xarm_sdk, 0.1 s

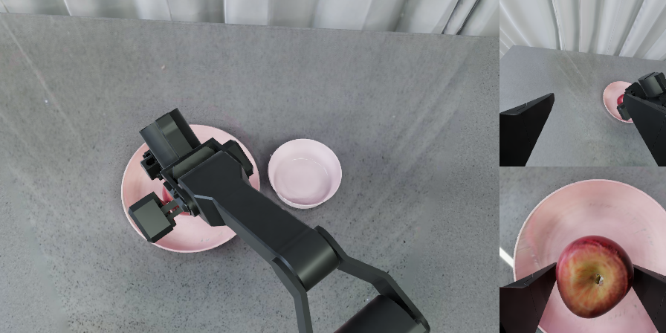R 462 41 50, 36 22 -91, 54 -84 1, 77. L 345 249 383, 77 0 -63, 0 -100 0, 86. Camera 159 -34 785, 42 -3 -91, -8 -100 0
right.set_servo_cartesian([461.6, 41.5, 50.3, 179.5, -24.8, 32.7])
right.set_gripper_position(763)
left.set_servo_cartesian([344.8, 249.3, 383.1, 180.0, -50.7, 0.2])
left.set_gripper_position(850)

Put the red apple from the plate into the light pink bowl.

right.set_servo_cartesian([461.2, 41.3, 61.6, 179.6, -24.7, 32.6])
right.set_gripper_position(620)
left.set_servo_cartesian([344.7, 249.3, 382.9, 180.0, -50.8, 0.2])
